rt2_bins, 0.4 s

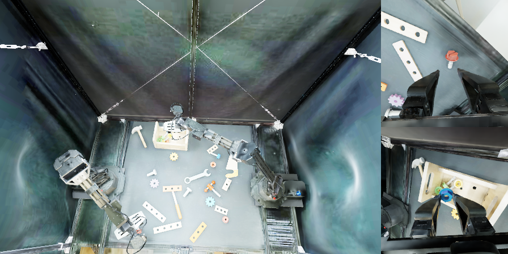R 296 115 155, 25 48 -84, 26 -87 -42, 23. L -215 257 60, -10 -10 -99, -64 77 -1, 37. Camera -213 -5 1246, 44 0 -90, 3 -100 2

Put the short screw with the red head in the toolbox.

0 128 127 126 127 129 127 255 125 129 120 131 128 125 100
